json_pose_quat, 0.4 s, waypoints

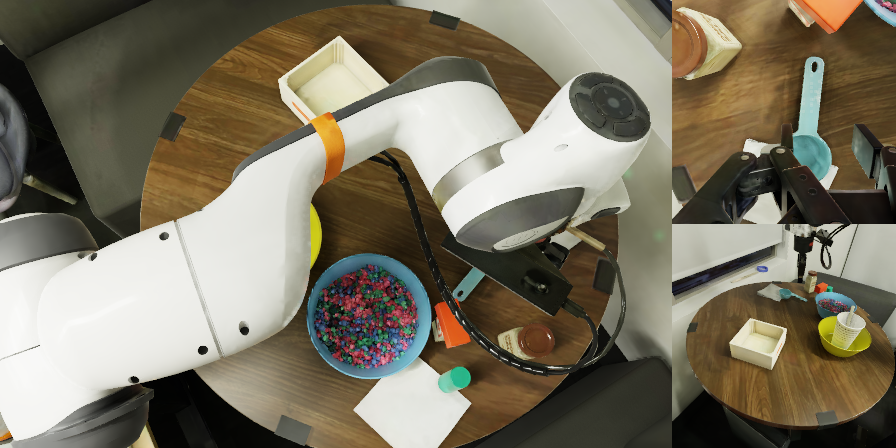R 719 -159 111, -4 -8 -100, -46 89 -6, 48. Camera 442 -228 827, 14 27 -95, 89 -46 0
{"arm": {"position": [0.719, -0.159, 0.111], "rotation": [0.030, 0.236, -0.971, 0.036], "gripper": 0.048}}

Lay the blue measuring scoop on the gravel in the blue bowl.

{"arm": {"position": [0.730, -0.159, 0.023], "rotation": [-0.001, 0.186, -0.983, -0.001], "gripper": 0.047}}
